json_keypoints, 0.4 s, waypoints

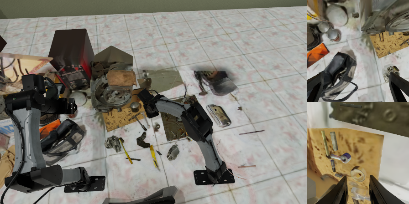R 399 -13 33, 40 13 -91, -86 -30 -42, 34. L 276 369 299, 46 -1 -89, -3 -100 0, 98. Camera -151 -30 929, 57 -1 -82, -5 -100 -2
{"right": {"points": [351.1, -28.7, 142.2, 422.1, -4.9, 44.7, 375.6, -21.3, 21.9]}, "left": {"points": [220.3, 370.9, 405.4, 273.8, 310.1, 298.9, 277.2, 428.3, 298.8]}}

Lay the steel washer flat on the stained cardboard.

{"right": {"points": [337.3, -39.0, 198.2, 395.5, -12.0, 92.4, 344.1, -38.6, 74.7]}, "left": {"points": [220.1, 370.8, 405.4, 273.7, 310.1, 299.0, 277.1, 428.2, 298.9]}}
